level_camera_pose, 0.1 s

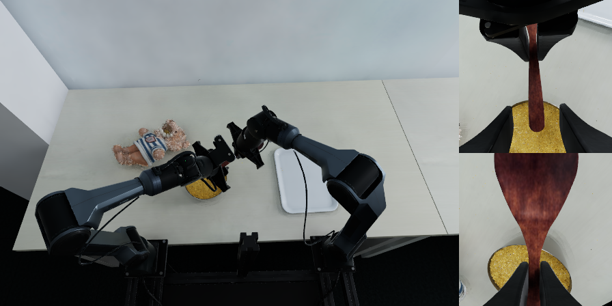R 25 756 425, -23 97 9, 56 21 -80, 8. L -32 731 377, 38 78 50, 55 24 -80, 40. Camera 931, -1 87 49, 100 1 0
R506689356477597509556521420008 L492683344538578550555524420040

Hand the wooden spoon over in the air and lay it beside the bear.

R506689356477597509556521420000 L493686346538578550555524420040
